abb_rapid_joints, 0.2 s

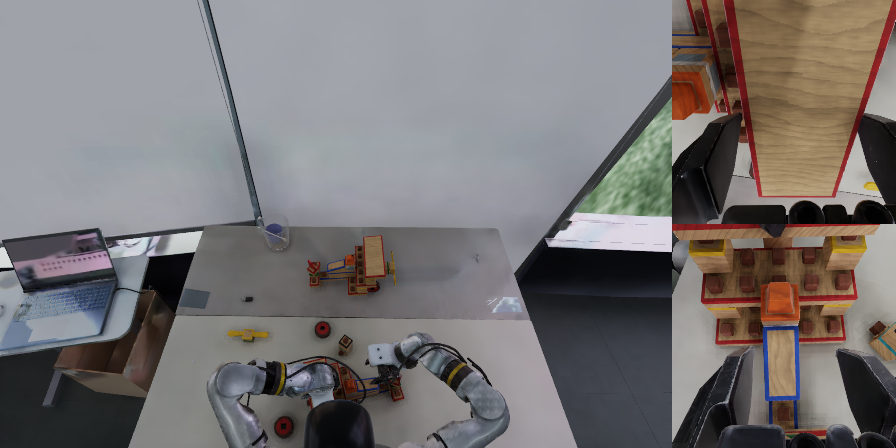R joints -89 -83 91 -13 57 4 59, 236 -89 137, -11 64 -76, 99 16 0, 45. L joints -126 50 -107 -37 -18 11 -61, 198 45 128, 13 2 -99, -21 98 -1, 63. Camera -67 -1 1086, 65 -1 -76, -3 -100 -2
T_ROB_R: MoveAbsJ [-89.4,-82.8,90.7,-12.9,57.0,4.0,59.2], vmax, fine, tool0;
T_ROB_R: g_MoveTo 44.9;
T_ROB_L: MoveAbsJ [-126.1,50.4,-106.5,-36.8,-17.8,11.5,-60.9], vmax, fine, tool0;
T_ROB_L: g_MoveTo 63.2;

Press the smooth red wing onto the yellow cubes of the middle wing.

T_ROB_R: g_MoveTo 45.8;
T_ROB_L: MoveAbsJ [-125.7,50.1,-106.8,-37.1,-17.6,11.9,-60.4], vmax, fine, tool0;
T_ROB_L: g_MoveTo 22.4;
